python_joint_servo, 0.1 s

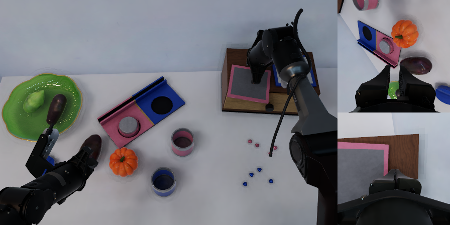R joints 7 134 -127 0 63 107, 564 -230 144, 43 3 -90, 89 -17 42, 0. L joints -16 58 -32 -14 28 -58, 251 197 179, 59 -27 -76, -56 54 -63, 13. Camera 3 2 855, 49 1 -87, -1 -100 -2
right.servo_j([0.126, 2.343, -2.215, -0.005, 1.094, 1.862])
right.gripper.move(0.000)
left.servo_j([-0.273, 1.011, -0.563, -0.250, 0.497, -1.010])
left.gripper.move(0.013)

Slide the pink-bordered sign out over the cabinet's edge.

right.servo_j([0.110, 2.371, -2.359, 0.005, 1.160, 1.845])
left.servo_j([-0.472, 1.244, -0.653, -0.410, 0.273, -0.994])
left.gripper.move(0.022)
